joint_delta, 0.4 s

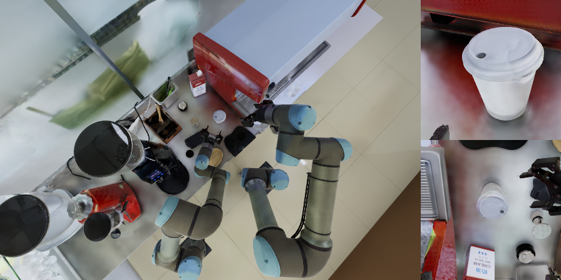R joints 45 -127 110 -95 -71 -41, 373 -390 441, 48 -1 -87, -1 100 -1, 87. L joints 28 -45 105 -205 -88 -174, 483 -285 74, 41 -71 -58, -89 -44 -9, 86. Camera 297 -80 1177, 13 -12 -98, -67 -74 0

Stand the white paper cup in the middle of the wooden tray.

L500536480452491441501
